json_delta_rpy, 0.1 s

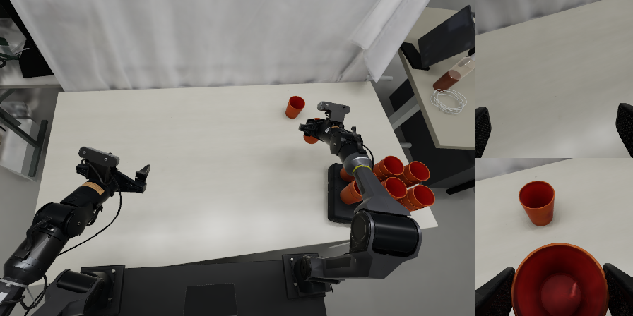R 435 -378 188, 70 -12 -71, -18 -98 -1, 67. L 283 202 241, 77 -27 -58, -34 -94 0, 98. Camera -1 2 865, 43 -13 -90, -7 -99 11

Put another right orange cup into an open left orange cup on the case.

{"right": {"position": {"x": -20.0, "y": -11.6, "z": 14.2}, "rotation": {"roll": 0.1, "pitch": -0.1, "yaw": -2.4}, "grip": 0.26}, "left": {"grip": 1.00}}
